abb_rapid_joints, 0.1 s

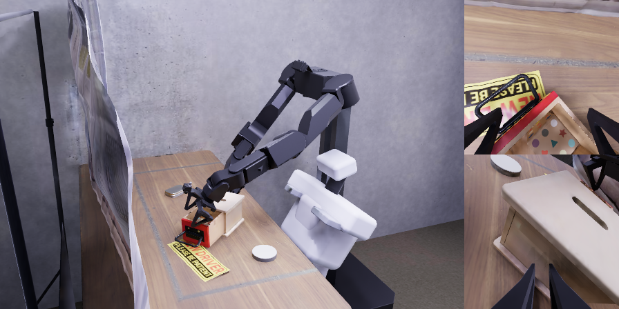R joints -43 -6 61 -48 -1 21 6, 508 213 68, 40 80 -45, 88 -20 44, 15. L joints 63 -20 -21 11 35 -19 -38, 706 363 109, 62 -17 -76, -2 -98 20, 97. Camera 1020 1693 841, -31 -88 -34, -94 34 0
T_ROB_R: MoveAbsJ [-42.9,-6.0,61.2,-48.4,-1.2,20.7,5.9], vmax, fine, tool0;
T_ROB_R: g_MoveTo 15.3;
T_ROB_L: MoveAbsJ [63.0,-19.7,-20.7,11.1,35.2,-19.4,-38.5], vmax, fine, tool0;
T_ROB_L: g_MoveTo 96.9;

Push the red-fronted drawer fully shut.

T_ROB_R: MoveAbsJ [-42.7,-6.2,61.2,-48.8,-1.1,20.3,6.3], vmax, fine, tool0;
T_ROB_R: g_MoveTo 15.7;
T_ROB_L: MoveAbsJ [62.8,-19.0,-21.2,11.1,33.6,-19.3,-37.1], vmax, fine, tool0;
T_ROB_L: g_MoveTo 98.3;
